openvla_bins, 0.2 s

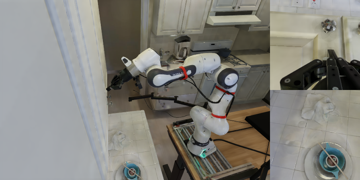R -157 -6 850, -78 57 24, 21 60 -77, 0. Camera 1082, 0 -80 -60

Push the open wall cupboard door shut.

146 124 129 128 128 128 0
